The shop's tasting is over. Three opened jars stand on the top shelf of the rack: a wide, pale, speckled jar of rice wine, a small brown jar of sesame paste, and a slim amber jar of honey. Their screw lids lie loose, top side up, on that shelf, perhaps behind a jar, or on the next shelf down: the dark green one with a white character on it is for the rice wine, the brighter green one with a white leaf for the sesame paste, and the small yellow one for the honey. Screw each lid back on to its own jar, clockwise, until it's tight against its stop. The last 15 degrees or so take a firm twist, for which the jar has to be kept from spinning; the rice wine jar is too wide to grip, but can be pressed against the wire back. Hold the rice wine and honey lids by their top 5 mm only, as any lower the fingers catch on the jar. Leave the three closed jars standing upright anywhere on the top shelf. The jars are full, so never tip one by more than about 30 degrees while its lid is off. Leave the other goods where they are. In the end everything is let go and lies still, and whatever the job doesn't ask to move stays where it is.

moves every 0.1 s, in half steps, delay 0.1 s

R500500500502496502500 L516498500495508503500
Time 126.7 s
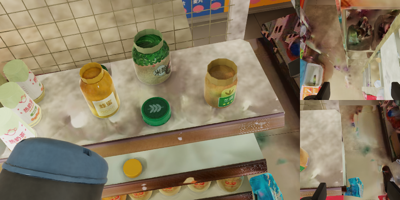C553 R575623354496587549600499509088 L341626332496587549599499511088

R500500500503492505500 L532494501491516509500
R490506502509484509500 L580484504488522510500
R479510503512480512500 L616474506488522510500
R467518503516478515500 L646474509491520509500
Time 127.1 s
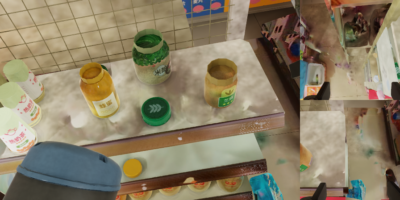C553 R574624355490585552599502515088 L349624332496589545600503501088

R463522502518478515500 L649474507491520509500
R459526504518478515500 L649480503491518509500
R461524504518476513500 L648484501489518506500
R461522504518478513500 L648494497489516506500
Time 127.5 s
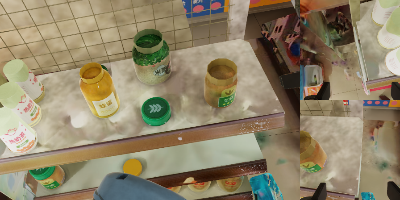C553 R567628355475578558595509529088 L376620333497592540599508489088

R463522504521478511500 L649498493489516504500
R465520505521480511500 L649504489489516506500
R467518503521480511500 L648506487489516504500
R467518503521482511500 L648512487489516504500
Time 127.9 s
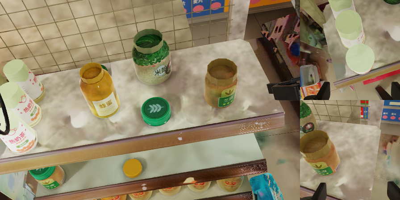C553 R561632356463569562590511542088 L399619332497594534597510480088

R467520503521482511500 L646514484489514504500
R467520505521484511500 L644518488489514504500
R469520503521484511500 L641518490490514502500
R469520503521486509500 L638522499490514502500
